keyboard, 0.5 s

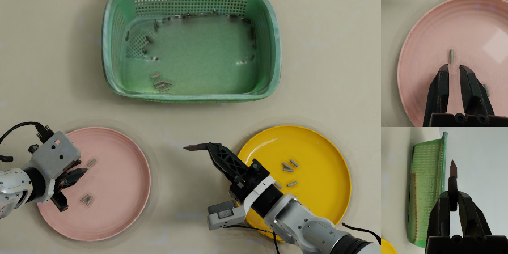R 36 827 221, -70 5 71, -1 -100 6, 11. L -187 890 208, 49 77 41, 66 -1 -75, 14. Camera 927, 0 95 30, 100 0 0

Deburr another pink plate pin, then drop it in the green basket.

R> x11 L> d11 f12 w10 k1 l1 x1
